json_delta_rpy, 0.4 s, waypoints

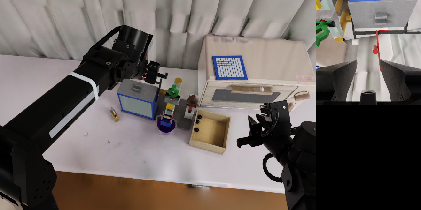R 328 -244 252, 83 24 -50, -27 96 0, 22. L 472 69 252, 58 -19 -79, 29 96 -2, 40. Camera 38 2 822, 48 3 -87, 6 -100 0

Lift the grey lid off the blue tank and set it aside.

{"right": {"position": {"x": -0.1, "y": 0.0, "z": 0.0}}, "left": {"position": {"x": -21.5, "y": 26.2, "z": -60.2}, "rotation": {"roll": -1.2, "pitch": -7.0, "yaw": 2.2}}}
